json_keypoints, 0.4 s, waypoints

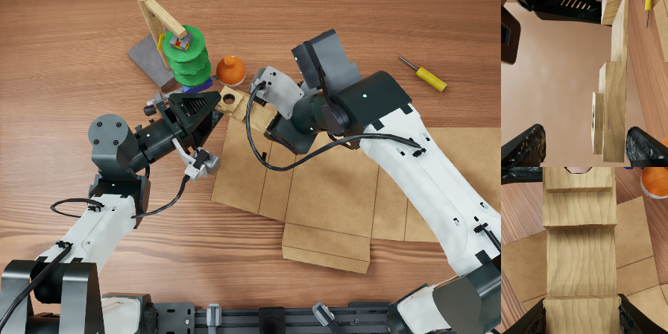R 323 -13 214, 23 50 -83, 87 -49 -5, 44. L 351 92 233, 55 -83 -5, -2 5 -100, 47. Camera 20 2 890, 32 4 -95, -1 -100 -5
{"right": {"points": [295.4, -73.2, 314.0, 294.9, 2.7, 215.7, 350.7, -28.2, 212.3]}, "left": {"points": [285.1, 191.5, 239.3, 350.6, 93.1, 199.8, 352.0, 90.0, 266.7]}}

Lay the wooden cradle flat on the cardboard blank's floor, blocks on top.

{"right": {"points": [278.5, -89.5, 297.6, 306.2, -32.9, 195.0, 321.2, -46.1, 193.8]}, "left": {"points": [263.2, 231.1, 236.7, 325.5, 132.2, 193.7, 331.2, 129.4, 260.3]}}
